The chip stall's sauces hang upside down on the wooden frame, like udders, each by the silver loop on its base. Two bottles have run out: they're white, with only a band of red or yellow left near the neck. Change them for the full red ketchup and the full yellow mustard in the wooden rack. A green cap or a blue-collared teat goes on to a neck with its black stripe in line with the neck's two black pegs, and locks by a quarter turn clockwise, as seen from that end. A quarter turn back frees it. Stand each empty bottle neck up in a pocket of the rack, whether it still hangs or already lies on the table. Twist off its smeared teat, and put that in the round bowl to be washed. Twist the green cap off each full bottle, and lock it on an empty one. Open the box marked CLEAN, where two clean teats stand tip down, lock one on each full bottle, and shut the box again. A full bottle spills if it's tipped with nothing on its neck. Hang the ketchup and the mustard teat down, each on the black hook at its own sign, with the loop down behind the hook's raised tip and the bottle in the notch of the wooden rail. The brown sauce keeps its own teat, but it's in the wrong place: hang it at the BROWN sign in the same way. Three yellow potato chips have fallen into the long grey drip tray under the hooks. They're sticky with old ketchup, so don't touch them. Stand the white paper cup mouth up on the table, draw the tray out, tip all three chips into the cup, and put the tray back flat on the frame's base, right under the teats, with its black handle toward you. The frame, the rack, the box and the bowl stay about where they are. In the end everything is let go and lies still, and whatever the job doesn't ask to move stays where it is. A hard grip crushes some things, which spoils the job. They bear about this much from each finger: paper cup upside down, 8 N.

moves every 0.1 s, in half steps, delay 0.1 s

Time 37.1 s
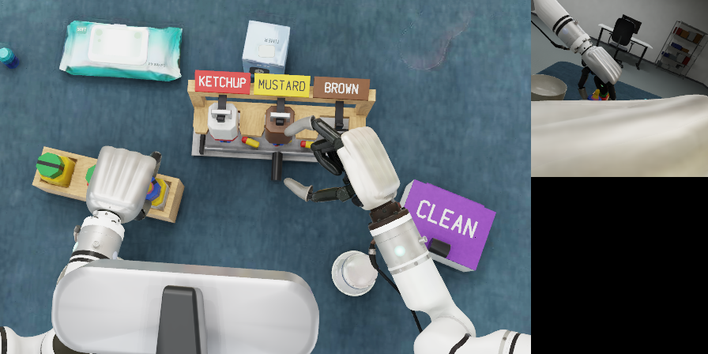C580 R509718296400507504501462593058e601690226 L454753291522598503518492598034e397675234

L502500500500462498490
L502500498500462498490
L502500498500462498490
L500498500500462500490
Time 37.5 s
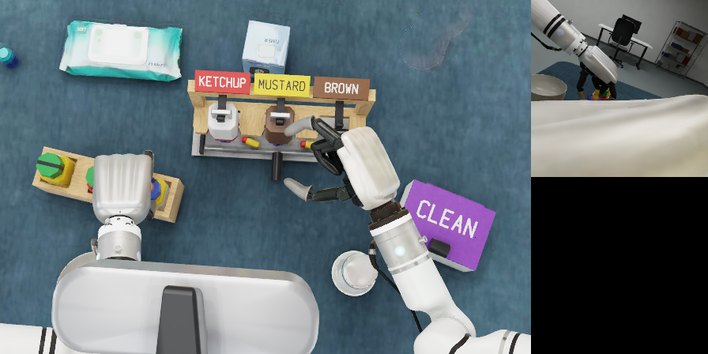C580 R509718296400507504501462593058e601690226 L454753291521597510491492599034e407689236

L502498500500462500490
L502500500500462498490
L502486500500472498490
L502472498500484500490
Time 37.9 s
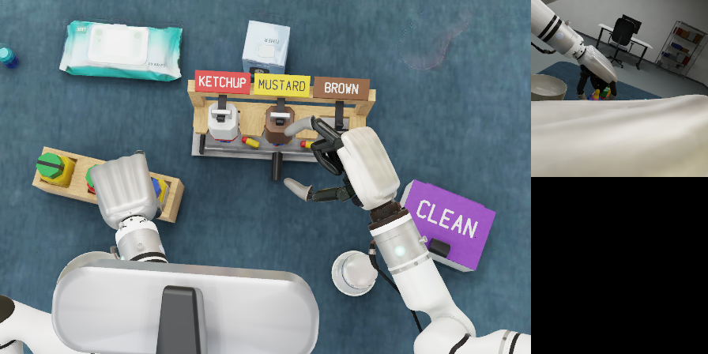C580 R509718296400507504501462593058e601690226 L454753291518597515465492593034e419699238

L502458500500494500490
L502452500
L498468502
L496490502
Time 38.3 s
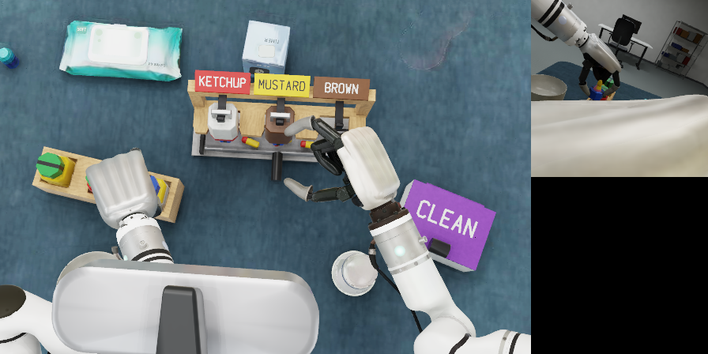C580 R509718296400507504501462593058e601690226 L454745291517597515461493592034e423698241

hold
hold
hold
hold
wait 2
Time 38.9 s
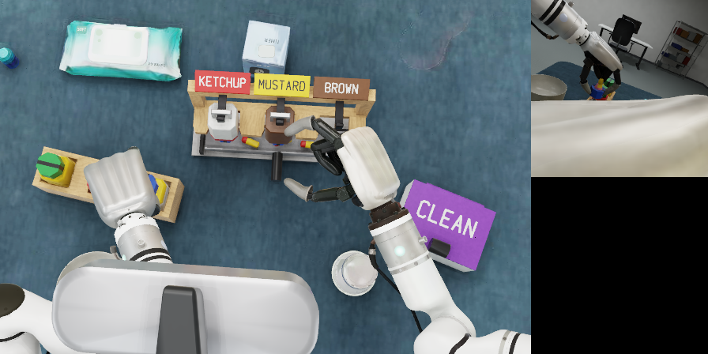C580 R509718296400507504501462593058e601690226 L454744291517597515461493592034e422698240

hold
L480504495500498496490
L459508491498496494490
L437512484498494494490
L433514482497494490490
L427514481495494490490
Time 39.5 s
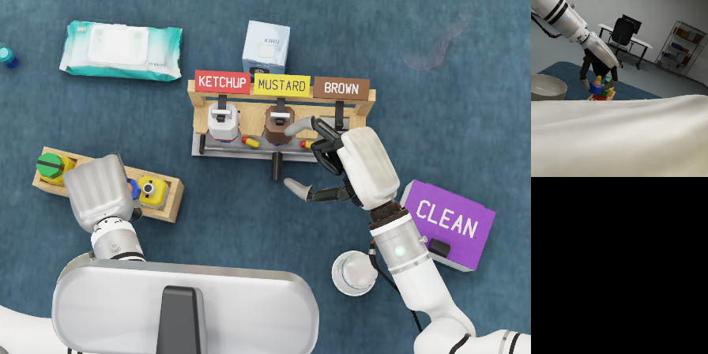C580 R509718296400507504501462593058e601690226 L445746289522596515458496591034e413696236

L455508489498496494490e455492455
L457510487498496494490e459488451
L447510487499496490490
L425514481496494492490
